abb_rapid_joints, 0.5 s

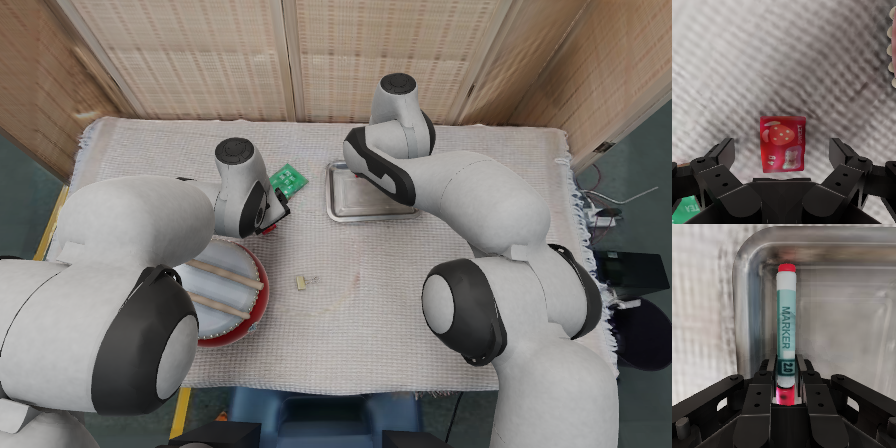R joints -1 59 16 -70 -18 127 56, 742 -118 26, 0 -1 -100, -99 -12 0, 15. L joints -10 33 2 -119 -2 152 89, 576 179 15, 0 1 -100, -65 76 1, 85. Camera 219 -14 889, 38 1 -92, 5 -100 2
T_ROB_R: MoveAbsJ [-1.2,59.3,16.4,-69.6,-18.0,126.6,56.4], vmax, fine, tool0;
T_ROB_R: g_MoveTo 15.4;
T_ROB_L: MoveAbsJ [-10.0,33.1,2.5,-119.0,-2.2,152.2,88.7], vmax, fine, tool0;
T_ROB_L: g_MoveTo 84.7;

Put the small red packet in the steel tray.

T_ROB_R: MoveAbsJ [-1.3,59.4,16.4,-69.9,-18.0,126.8,56.4], vmax, fine, tool0;
T_ROB_R: g_MoveTo 29.4;
